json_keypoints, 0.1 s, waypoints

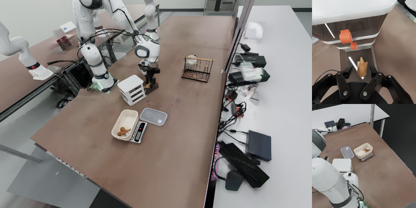R 408 97 23, -17 -24 -95, -81 59 -1, 59. Camera 880 -602 744, -34 56 -76, 91 41 -10
{"arm": {"points": [428.4, 126.2, 137.3, 440.0, 73.6, 23.0, 375.9, 120.5, 22.5]}}

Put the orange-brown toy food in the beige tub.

{"arm": {"points": [432.6, 127.7, 137.3, 444.0, 75.5, 22.7, 379.6, 122.8, 22.6]}}
